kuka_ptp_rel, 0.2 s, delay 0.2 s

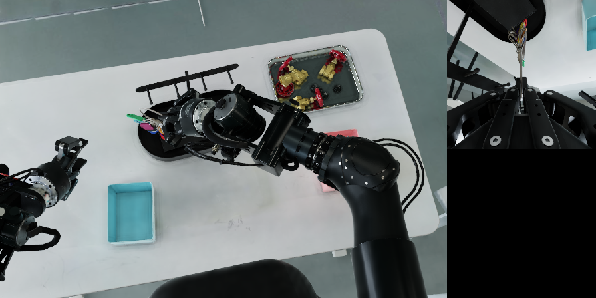R joints 75 -6 10 57 76 -35 -5, 503 28 209, 42 53 -74, -82 57 -5, 5. L joints -42 47 -29 -92 18 6 25, 466 221 190, 64 -36 -68, 59 -33 74, 47. Camera 83 -16 1194, 31 -6 -95, -20 -98 0

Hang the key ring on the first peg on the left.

R: PTP_REL {A1 1.61, A2 4.06, A3 -1.54, A4 -9.61, A5 -1.91, A6 1.74, A7 -5.39}
R: GRIP(0.0)
L: GRIP(47.9)
